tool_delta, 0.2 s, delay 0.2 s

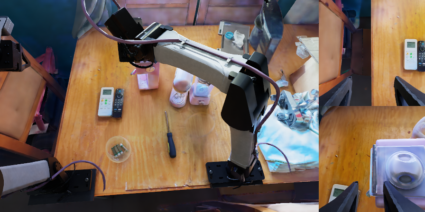R -77 489 474, -19 72 67, 98 9 18, 29. L -375 402 334, -4 88 47, 100 2 6, 48. Camera 716, 3 89 46, 100 -4 0

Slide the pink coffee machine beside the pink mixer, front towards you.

R499501524498500502495 L500500500500500500501
